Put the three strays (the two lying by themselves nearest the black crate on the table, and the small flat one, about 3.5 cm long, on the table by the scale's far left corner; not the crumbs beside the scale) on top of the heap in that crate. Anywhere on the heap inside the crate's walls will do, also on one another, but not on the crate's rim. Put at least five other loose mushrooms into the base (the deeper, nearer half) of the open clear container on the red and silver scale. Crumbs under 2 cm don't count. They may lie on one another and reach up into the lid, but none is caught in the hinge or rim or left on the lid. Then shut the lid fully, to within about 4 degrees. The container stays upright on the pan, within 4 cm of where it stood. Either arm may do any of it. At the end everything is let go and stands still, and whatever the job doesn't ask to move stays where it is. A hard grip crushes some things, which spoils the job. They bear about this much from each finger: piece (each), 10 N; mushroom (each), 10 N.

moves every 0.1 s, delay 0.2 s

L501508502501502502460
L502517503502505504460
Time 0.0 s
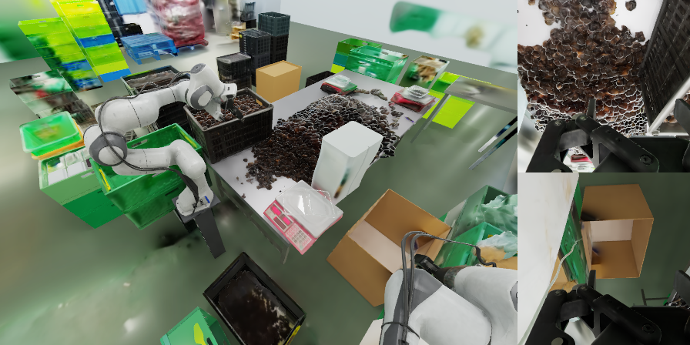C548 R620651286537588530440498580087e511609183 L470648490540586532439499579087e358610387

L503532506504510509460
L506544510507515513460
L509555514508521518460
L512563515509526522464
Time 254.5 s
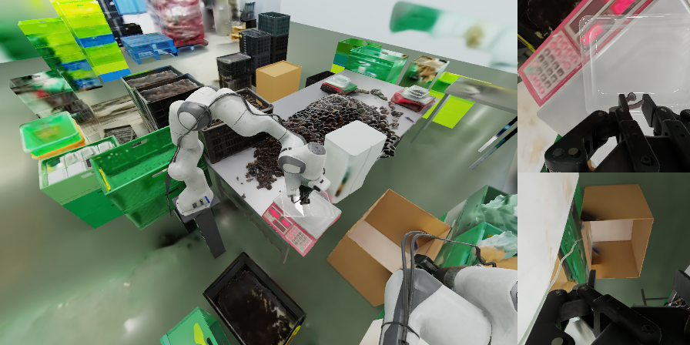C548 R620651286537588530440498580087e511609183 L550703385501600500500500600023e444590416

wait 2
L501508501
L501515502
L502524502
L503531502499499499500
L504532501
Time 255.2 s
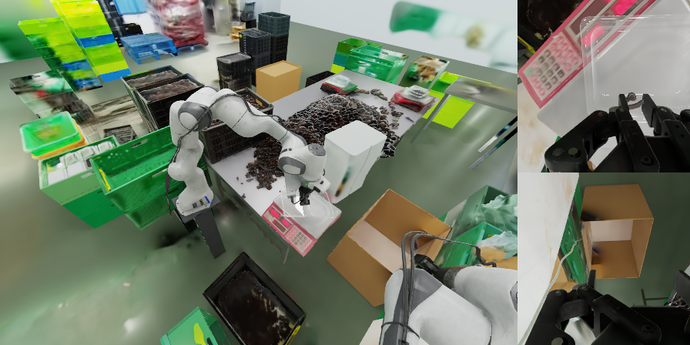C548 R620651286537588530440498580087e511609183 L550705385500600500500500600023e445591416

L504531501
L503526502
L502522503499499497500
L501516503499499497500
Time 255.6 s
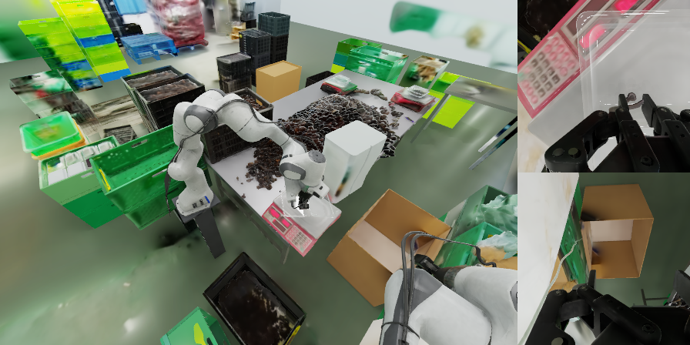C548 R620651286537588530440498580087e511609183 L550713385498600500499500600023e449593415

L501512504500499497500
L501508504500499497500
L501505504499500496500
L501503503499500496500
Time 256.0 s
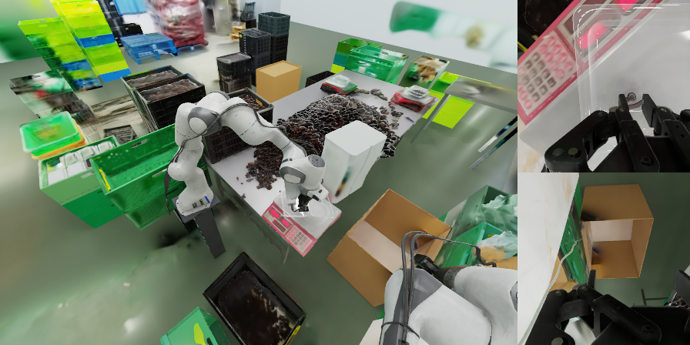C548 R620651286537588530440498580087e511609183 L550718385498600500499500600023e452595415

L501502503499500496500
L500502503499500497500
L500502503499500497500
L499501504
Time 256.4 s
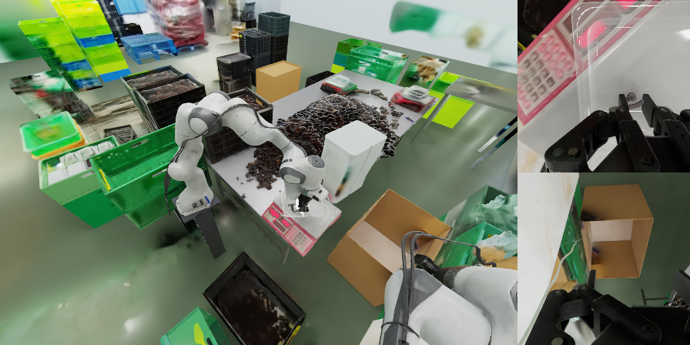C548 R620651286537588530440498580087e511609183 L550719385498600500499500600023e452595415

L498500504
L498498503
L498496501
L498496501
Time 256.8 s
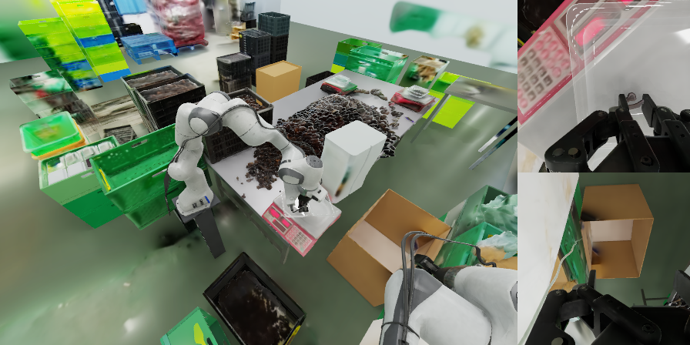C548 R620651286537588530440498580087e511609183 L551720385500600500498500600023e452595415

L498496500
L498497500
hold
hold
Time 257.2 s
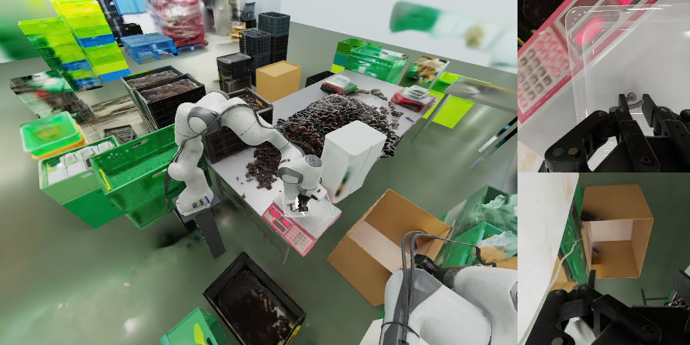C548 R620651286537588530440498580087e511609183 L551719385501600500498500600023e451595415

hold
hold
hold
L500501499500500500510
L500501499500500500510
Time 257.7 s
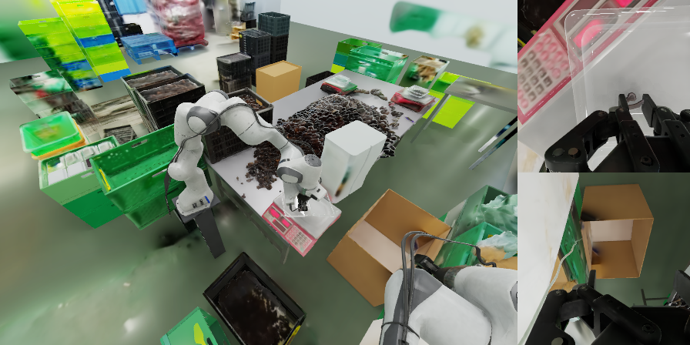C548 R620651286537588530440498580087e511609183 L550719386501600500499500600023e451594415

L500501499500500500507
hold
hold
hold
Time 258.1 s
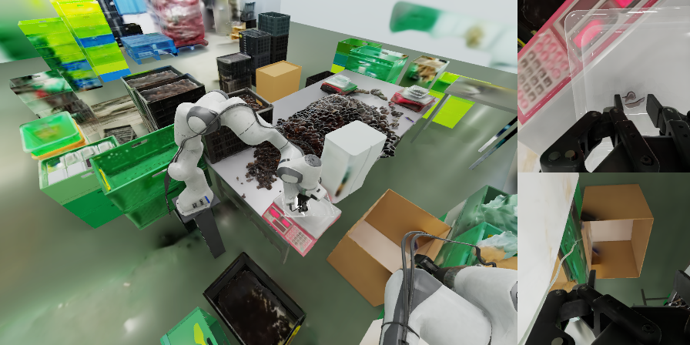C548 R620651286537588530440498580087e511609183 L550719386501600500499500600034e450594415

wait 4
L501492499
L501484499
L500471500
L499459501
L491459509500498502500
L484462515500496502500
L473475528500491502500
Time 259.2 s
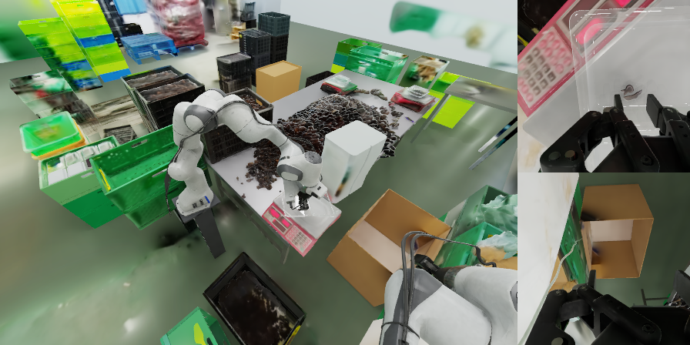C548 R620651286537588530440498580087e511609183 L551713386503600500499500600034e448593416

L462486540500487502500
L449496552500481502500
L440500559500476502500
L437505562500471500500
